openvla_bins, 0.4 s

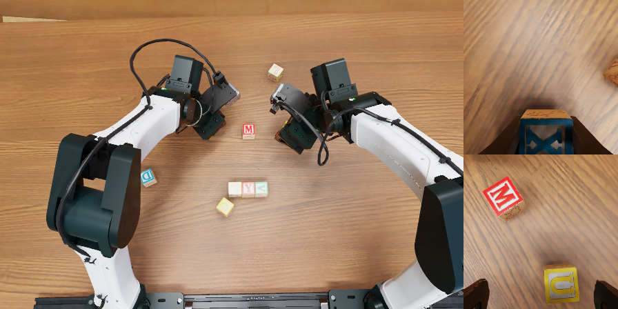R 130 -66 779, -40 3 92, 55 -79 26, 69. L -35 -86 836, 41 2 91, 63 72 -29, 29. Camera 788, -2 -33 -94

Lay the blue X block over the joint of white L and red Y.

120 129 126 127 123 119 182 144 182 82 130 148 190 49
